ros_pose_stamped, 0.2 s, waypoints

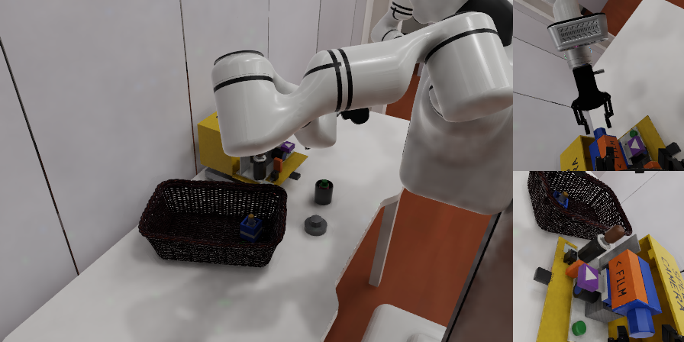R 423 -164 153, 56 63 -54, 70 -2 71, 43. L 313 -22 218, 40 -72 -57, -58 28 -77, 56. Camera -50 783 731, 42 -70 -58, -86 -51 0
right_pose: {position: {x: 0.4233, y: -0.1643, z: 0.1534}, orientation: {x: 0.529, y: 0.699, z: 0.480, w: 0.037}}
right_gripper: {position: 0.0432}
left_pose: {position: {x: 0.3126, y: -0.0224, z: 0.2176}, orientation: {x: -0.377, y: 0.800, z: -0.465, w: 0.030}}
left_gripper: {position: 0.0561}

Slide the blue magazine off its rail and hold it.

right_pose: {position: {x: 0.4253, y: -0.1600, z: 0.1505}, orientation: {x: 0.528, y: 0.699, z: 0.480, w: 0.038}}
right_gripper: {position: 0.0439}
left_pose: {position: {x: 0.3127, y: -0.0223, z: 0.2175}, orientation: {x: -0.377, y: 0.800, z: -0.465, w: 0.031}}
